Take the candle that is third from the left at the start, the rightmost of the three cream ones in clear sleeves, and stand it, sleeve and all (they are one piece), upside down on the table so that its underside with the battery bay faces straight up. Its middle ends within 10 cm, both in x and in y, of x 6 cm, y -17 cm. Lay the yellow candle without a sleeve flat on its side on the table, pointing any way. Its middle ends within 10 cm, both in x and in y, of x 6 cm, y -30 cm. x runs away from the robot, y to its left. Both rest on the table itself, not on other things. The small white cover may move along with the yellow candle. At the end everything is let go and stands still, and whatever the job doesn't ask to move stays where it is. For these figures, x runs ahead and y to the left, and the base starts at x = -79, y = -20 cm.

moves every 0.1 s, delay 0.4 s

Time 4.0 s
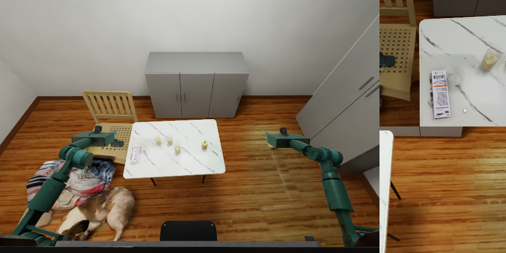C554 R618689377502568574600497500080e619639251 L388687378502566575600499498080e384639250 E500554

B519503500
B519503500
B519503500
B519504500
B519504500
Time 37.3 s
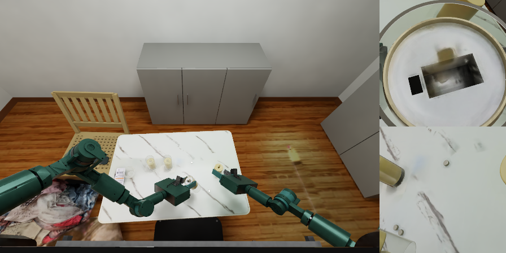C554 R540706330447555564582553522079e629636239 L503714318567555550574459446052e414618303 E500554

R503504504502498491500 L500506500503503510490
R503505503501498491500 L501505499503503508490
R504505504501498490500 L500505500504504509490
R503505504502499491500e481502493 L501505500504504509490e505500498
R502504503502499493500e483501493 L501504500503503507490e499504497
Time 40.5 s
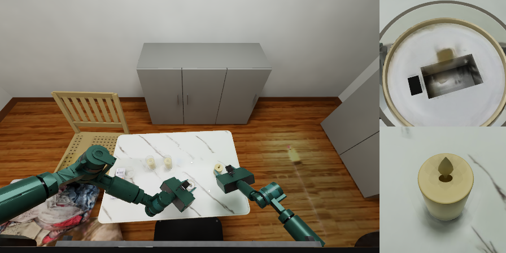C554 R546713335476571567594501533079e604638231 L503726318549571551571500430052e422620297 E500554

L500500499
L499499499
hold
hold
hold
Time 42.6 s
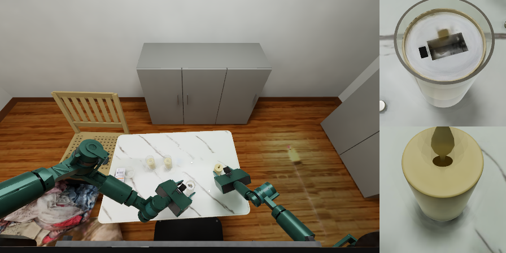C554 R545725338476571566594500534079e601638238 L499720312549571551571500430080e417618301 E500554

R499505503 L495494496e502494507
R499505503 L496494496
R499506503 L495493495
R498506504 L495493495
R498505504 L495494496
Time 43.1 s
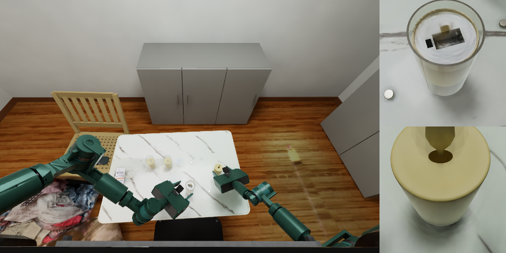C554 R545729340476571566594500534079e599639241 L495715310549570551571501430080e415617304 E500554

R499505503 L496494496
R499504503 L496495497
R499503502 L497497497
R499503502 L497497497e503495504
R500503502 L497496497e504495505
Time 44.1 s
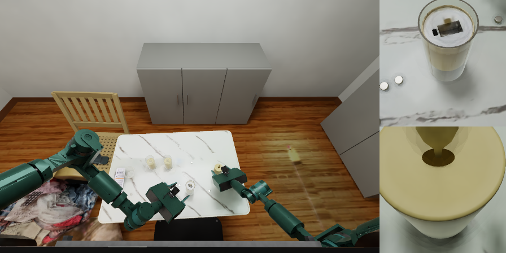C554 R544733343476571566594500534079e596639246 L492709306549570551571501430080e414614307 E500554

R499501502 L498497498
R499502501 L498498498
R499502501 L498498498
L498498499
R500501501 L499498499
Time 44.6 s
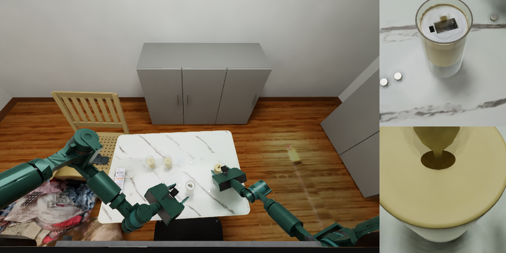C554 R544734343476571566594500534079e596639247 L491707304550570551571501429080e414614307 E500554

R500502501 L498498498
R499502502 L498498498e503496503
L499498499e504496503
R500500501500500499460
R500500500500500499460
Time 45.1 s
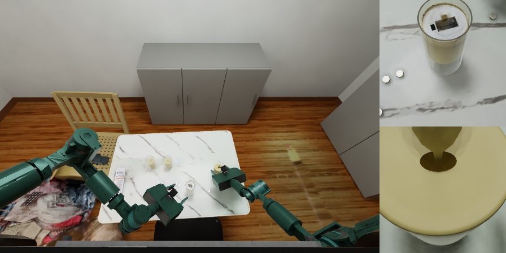C554 R544735344476571566594500534079e595638247 L490706303549571551571501429080e413613308 E500554

R499501499500500500460
R500501500500500501460
R500500500500500500460
R500500500500500500460
R500500500500500500460
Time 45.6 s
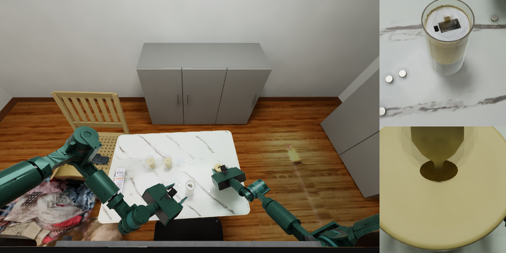C554 R544734344476571566594499534049e594638248 L489705304549570551571501430080e414613308 E500554

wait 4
R499495499499501503490
R499490499498502505490
R500491499496504509490
R500493498494507514490
R501494498493508515490
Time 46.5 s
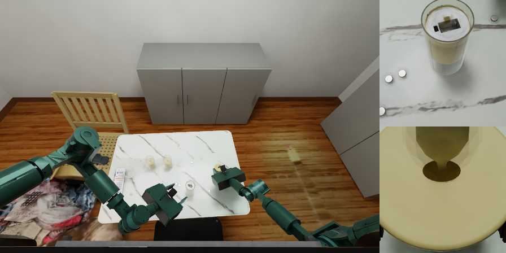C554 R543733344476571566594501533049e596638248 L489705303549570551571501430080e414613308 E500554

R500494498493507515490
R500494498492507515490
R500494498491508514490
R499494497491508514490
R499494497491507514490
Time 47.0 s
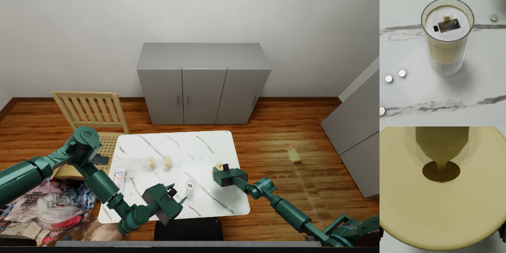C554 R543730343466571562594527521049e608639251 L489705303549570551571501430080e414613308 E500554

R500495496490507513490
R499495496489508513490
R498496495489508513490
R499497495489507512490
R499498494488507512490
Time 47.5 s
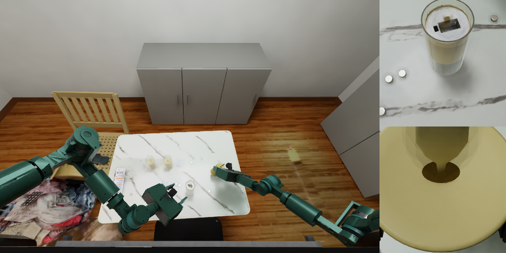C554 R542726341456571555585553500049e619637257 L489705303549570551571501430080e414613308 E500554

R499498494487508512490
R499500494487508511490
R498500494487507510490
R498501495486507510490e507494515
R498502495486508510490e503496510
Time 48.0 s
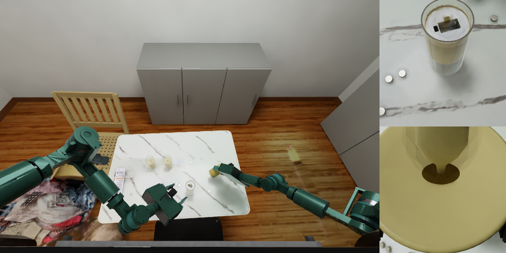C554 R540724338446571546568568475049e628634265 L489705303549570551571501430080e414613308 E500554

R498503494485509509490
R498504494485508508490
R498504495485508508490
R499505495485508508490
R498505495485508508490
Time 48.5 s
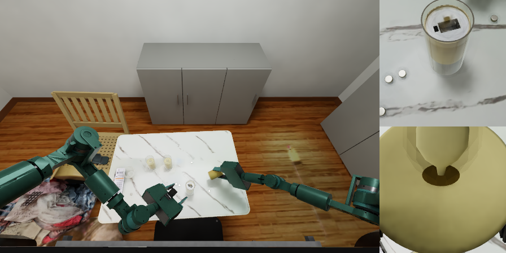C554 R539725334439571536550569448049e631632271 L489705304549570551571501430080e414613308 E500554

R498506495484508507490
R498506496484508506490
R498506497484507505490
R498506497484507505490
R498506497484508505490
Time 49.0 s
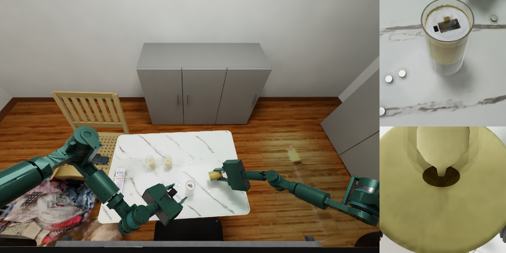C554 R539728331434571525532556424049e628632272 L489705304549570551571501430080e414613308 E500554

R498506498483508504490
R498505499484507503490
R498502500491504502490
R498503499491504501490
R499505498488505501490
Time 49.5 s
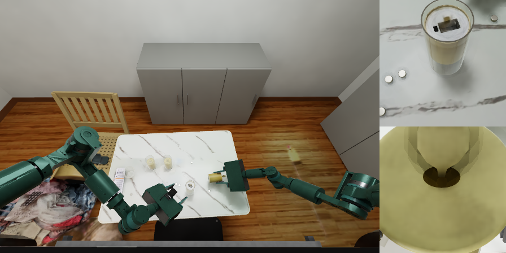C554 R539731329431571513515532406049e623632277 L489705304549570551571501430080e414613308 E500554

R498504499490505501490
R499504499492504501490
R499503500492504501490
R498503500492504500490
R498503500492503500490
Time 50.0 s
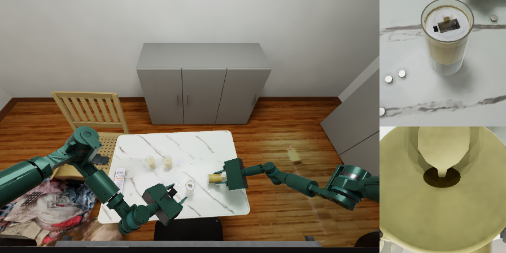C554 R538734329430571505506513401049e617631283 L489705303549570551571501430080e414613308 E500554

R499503500496502500490
R499503500
R500504499
R499504499
R499504500
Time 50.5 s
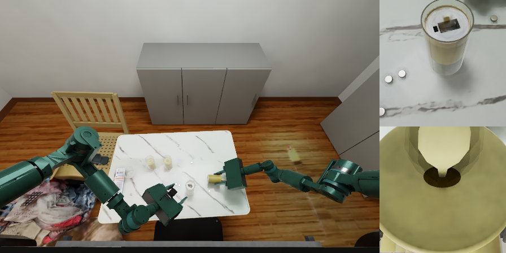C554 R538735329430571500500500400049e612629286 L489705303549570551571501430080e414613308 E500554

R499504500
R499504500
R499502500
hold
hold
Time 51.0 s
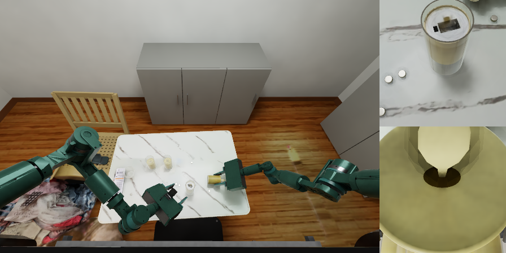C554 R538737328430571500499500400049e609629287 L489705303549570551571501430080e414613308 E500554

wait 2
R500502500e491497505
R500504500e485495509
R499503500
R499502501
R500503500
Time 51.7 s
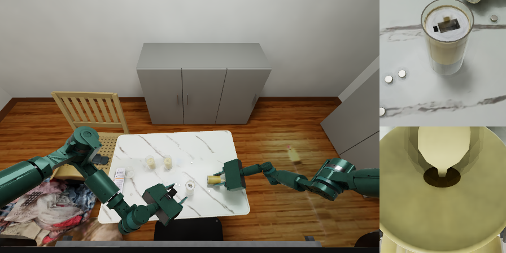C554 R538738328429571501499500400049e606628289 L489705303549570551571501430080e414613308 E500554

R498501501
R498502501
R499504500
R500504500
R500503500
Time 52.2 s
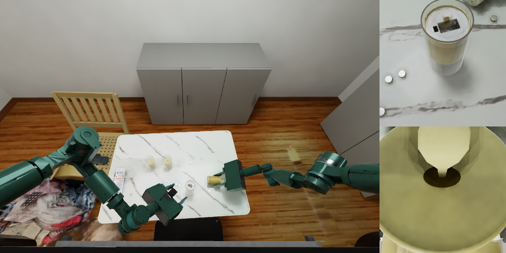C554 R538740328430571501499500400049e601627292 L489705303549570551571501430080e414613308 E500554

R500504500
R500500500
R500500500
hold
hold
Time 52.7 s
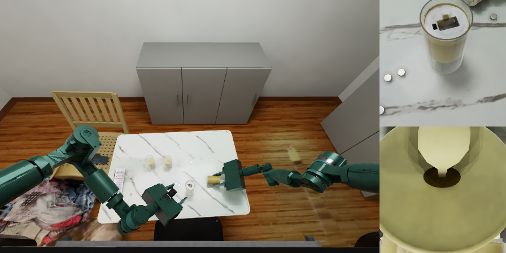C554 R537739328429570501499500400049e599625293 L489704303549570551571501430080e414612309 E500554

hold
R500500500500500500520
R500500500500500500520
R500500499500500500517
R500499500500500500506
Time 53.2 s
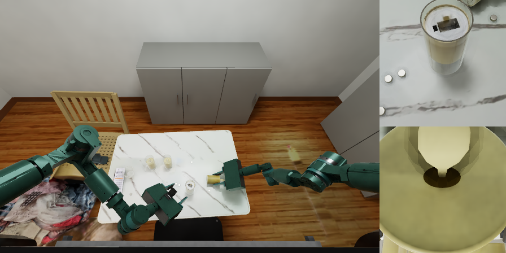C554 R537739329429571501499500400049e599626293 L489704303549570551571501430080e414612309 E500554

hold
hold
hold
R505492500
R510485500
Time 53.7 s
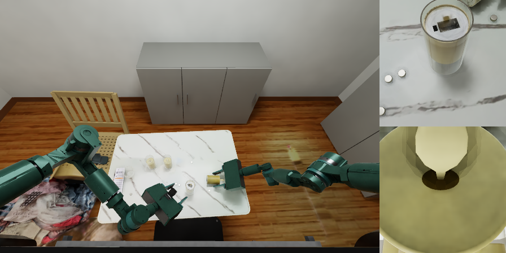C554 R537739328429571501499500400068e599625293 L489704303549570551571501430080e414612309 E500554

R519479512502501499500
R511480500500500500500
R510472492e586513471 Le499501503
R515464494e609515471 Le499505507
R521455484e606501481 L500502500
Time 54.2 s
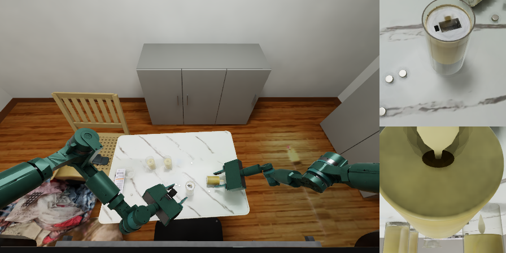C554 R540739330429571502498501400068e606628292 L489709304549570551572501430080e414615307 E500554

R517454477498497501511e578486491 L499502501
R519468489499498500511
R510486499
R504497500
hold
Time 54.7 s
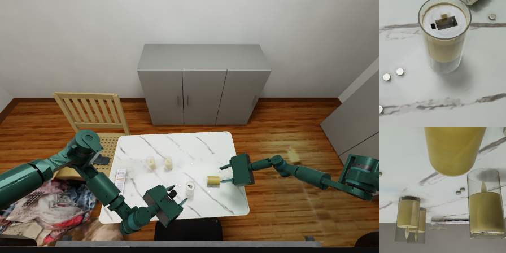C554 R548721328429570501500500400075e631625286 L489709303550570551571501430080e414614307 E500554

hold
hold
hold
hold
hold
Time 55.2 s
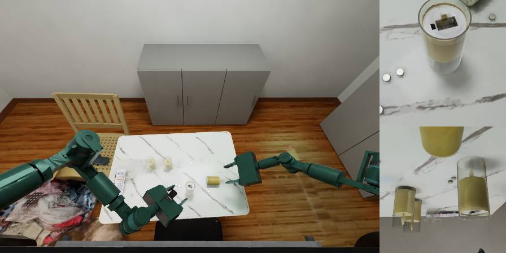C554 R550717329429570500499500400079e641622286 L489709303550570551571501430080e414614307 E500554

hold
hold
hold
hold
hold
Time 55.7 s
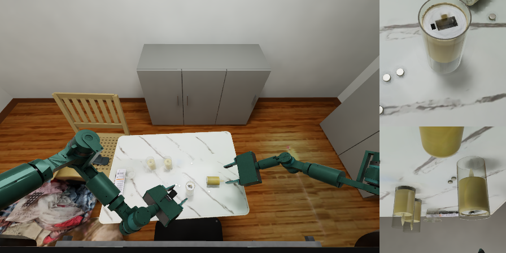C554 R550717329429570500499500400079e641622286 L489709303550570551571501430080e414614307 E500554

hold
hold
hold
hold
hold
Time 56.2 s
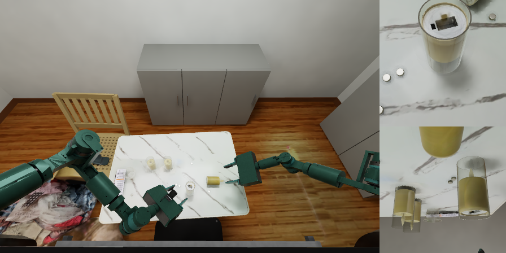C554 R550717329429570500499500400079e641622286 L489709303550570551571501430080e414614307 E500554

done
